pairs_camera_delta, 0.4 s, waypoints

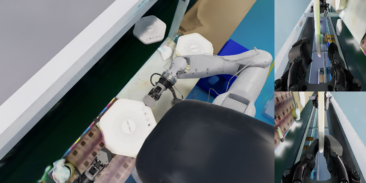R 44 61 696, -63 74 -23, -1 -30 -95, 10. L -121 256 638, 63 -74 24, 0 30 95, 37. Camera 967, 0 -30 -95

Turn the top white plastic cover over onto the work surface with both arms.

R: position x=+0 y=+0 z=+0 rotation rx=+0.0 ry=+0.1 rz=+0.0 grip=-10 | L: position x=+6 y=-7 z=+1 rotation rx=+0.0 ry=-0.1 rz=+0.0 grip=-7
